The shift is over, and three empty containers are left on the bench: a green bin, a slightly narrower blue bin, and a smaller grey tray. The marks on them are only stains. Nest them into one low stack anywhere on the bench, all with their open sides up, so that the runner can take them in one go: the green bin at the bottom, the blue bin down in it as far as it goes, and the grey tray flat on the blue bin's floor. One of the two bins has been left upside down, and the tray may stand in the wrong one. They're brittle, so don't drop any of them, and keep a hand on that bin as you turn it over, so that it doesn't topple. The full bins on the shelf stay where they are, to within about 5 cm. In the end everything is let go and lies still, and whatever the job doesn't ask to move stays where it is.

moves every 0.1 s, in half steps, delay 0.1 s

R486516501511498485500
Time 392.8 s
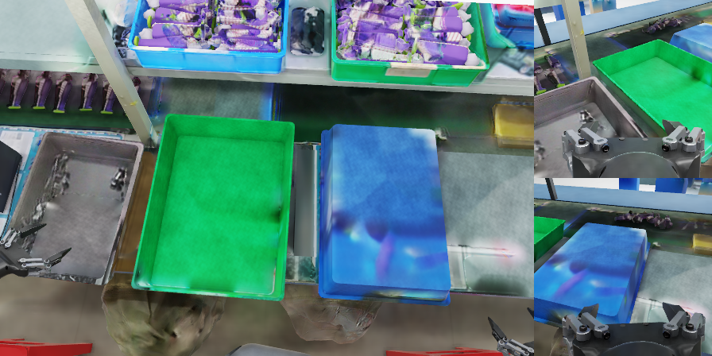C567 R632749278483557581598500521090e602723140 L383749318551559563578499438090e382723190

R472534500522494472500
R456544497526492470500e413522464
R458542501526494470500e414520470
R456544499526494470500
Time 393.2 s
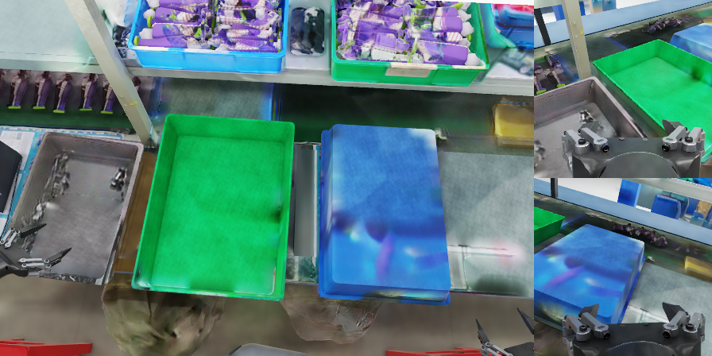C567 R628756278490546588594476523090e590728135 L383749318551559563578499438090e382723190

R456542501526492470500
R458542501526494472500
R460540501528494470500
R462542499526494472500
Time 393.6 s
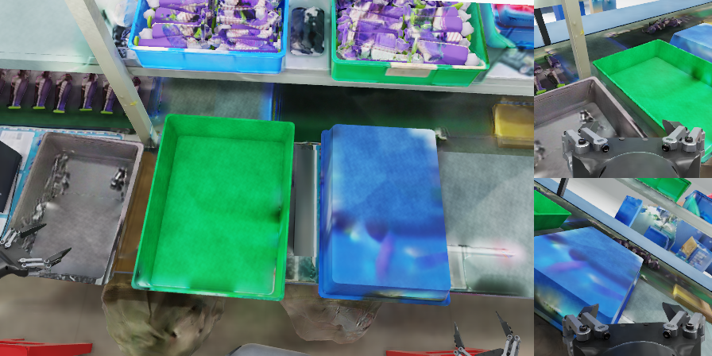C567 R621763278495532595585452521090e575733132 L383749318551559563578499438090e382723190

R464542500526494472500e448524507
R466544500528494470500e461524511
R464550498526494472500
R466550500526496472500
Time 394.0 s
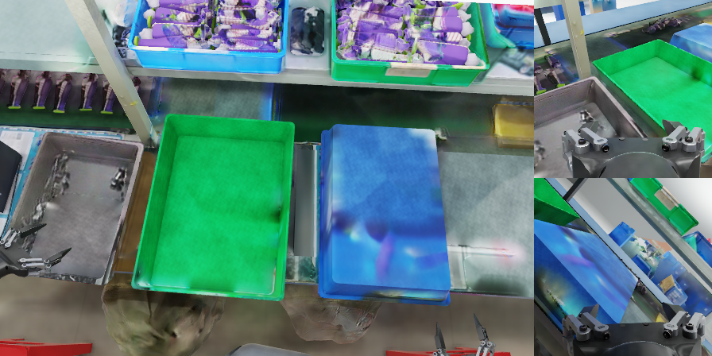C567 R612772278494511599567426512090e562740134 L383749318551559563578499438090e382723190

R468546504526496472500e515516509
R470548504526496472500e595472484
R454560499526490468500e600484495
R448568498528490466500e560526522
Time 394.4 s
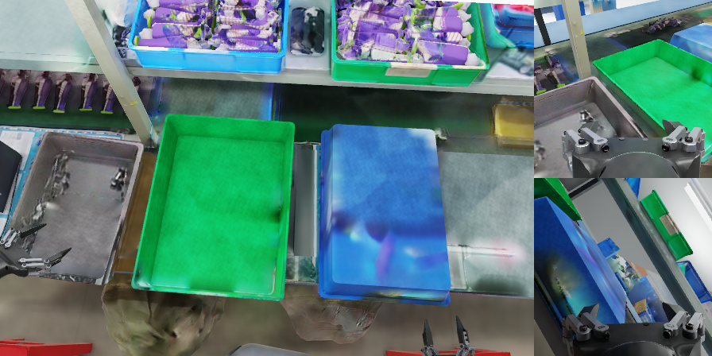C567 R606780279492493599548412498090e563746138 L383749318551559563578499438090e382723190

R452566501528490466500
R462564505526492470500
R470558508526496470500e541552547
R470562508524496470500e569538547
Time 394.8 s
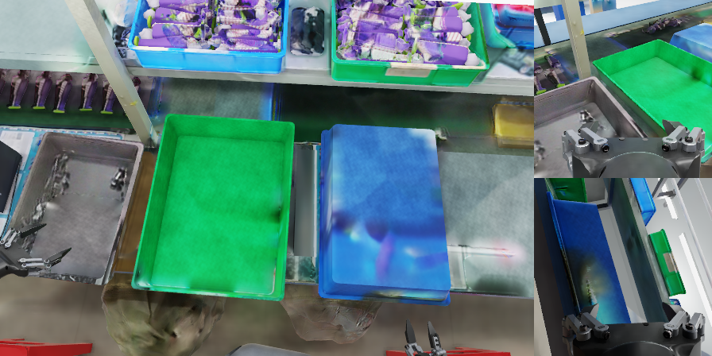C567 R597791279482476595525405481090e569756145 L383749318551559563578499438090e382723190

R462564505524492468500
R464564506524492468500
R468562508524494468500e543550571
R484538507513496483500e531526544
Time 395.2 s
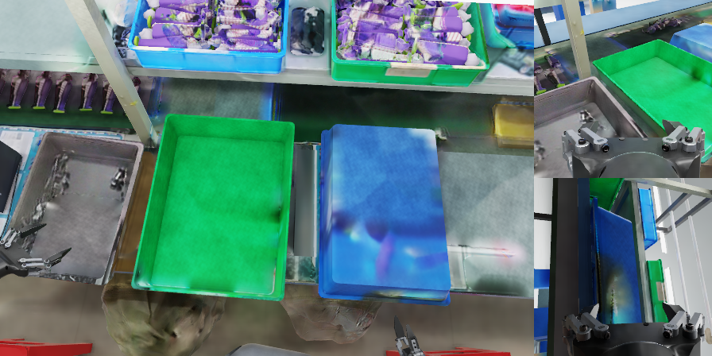C567 R590801280471465589505406465090e578764155 L383749318551559563578499438090e382723190

R494518502
hold
hold
hold
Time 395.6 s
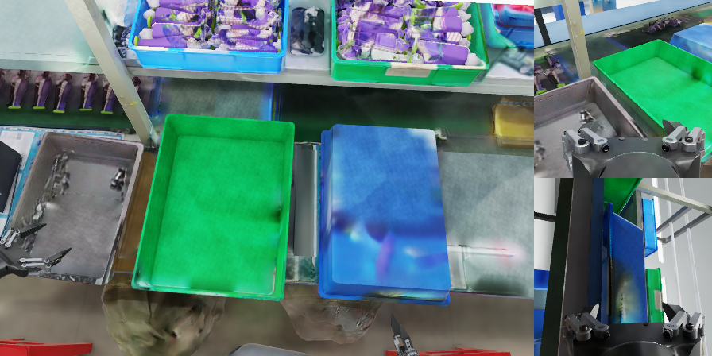C567 R588805280467462587499408460090e582767161 L383749318551559563578499438090e382723190

R491492519
R484486537
R481476545
R481476545
R481476545
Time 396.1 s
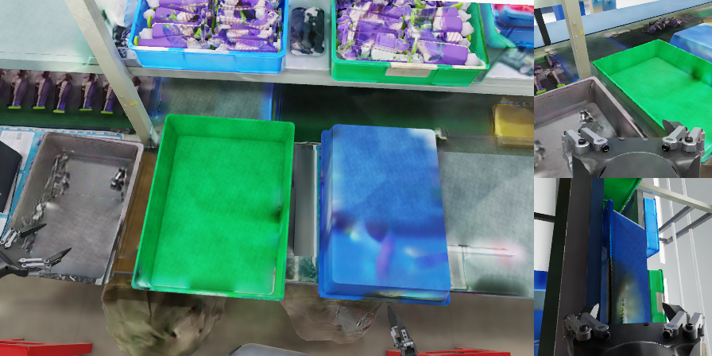C567 R585803287467463587499408460090e581768162 L383749318551559563578499438090e382723190

R481476545e507506510
R486458533e512492495
R489442519
R495430510
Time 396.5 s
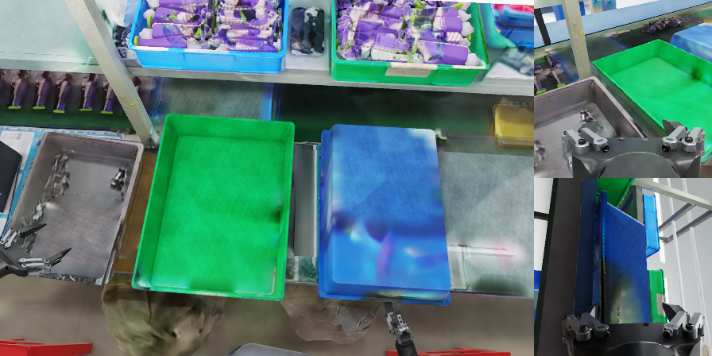C567 R582798295467463587499408460090e582769163 L383749318551559563578499438090e382723190

R497422508
R496408504504500500500
R498400502
R498392502508500499483e518466471
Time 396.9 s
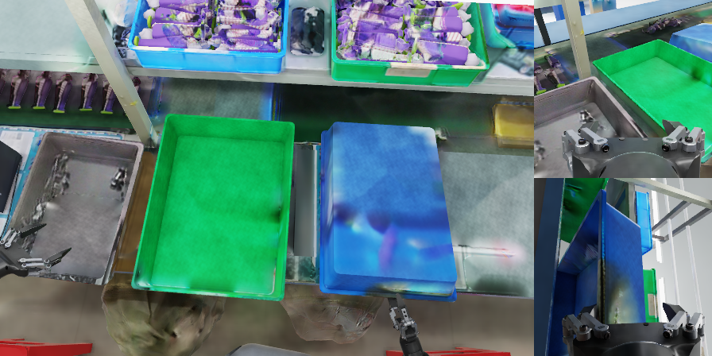C567 R581782296467463587499408461090e582764156 L383749318551559563578499438090e382723190

R498388504510500499483e522468474
R497388510508500499471
R497386512508500499479
R497382516510498499468
